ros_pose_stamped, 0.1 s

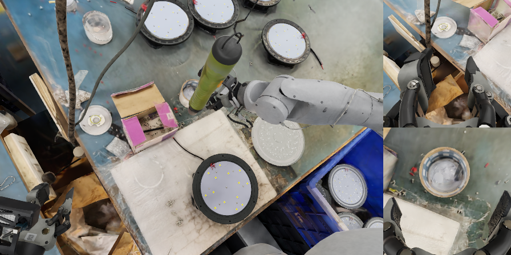R 503 -160 84, 60 21 -77, 34 -94 1, 120. L 442 302 159, 65 -64 -40, -70 -71 0, 39. Camera 329 166 748, 14 -31 -94, -53 -82 19
right_pose: {position: {x: 0.5031, y: -0.1596, z: 0.0836}, orientation: {x: -0.927, y: -0.163, z: -0.334, w: 0.055}}
right_gripper: {position: 0.1201}
left_pose: {position: {x: 0.4423, y: 0.3024, z: 0.1589}, orientation: {x: 0.776, y: -0.315, z: 0.506, w: 0.208}}
left_gripper: {position: 0.0394}

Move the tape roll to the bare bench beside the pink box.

right_pose: {position: {x: 0.4979, y: -0.1644, z: 0.0945}, orientation: {x: -0.927, y: -0.161, z: -0.335, w: 0.055}}
right_gripper: {position: 0.1204}
left_pose: {position: {x: 0.4424, y: 0.3022, z: 0.1587}, orientation: {x: 0.776, y: -0.315, z: 0.506, w: 0.208}}
left_gripper: {position: 0.0384}
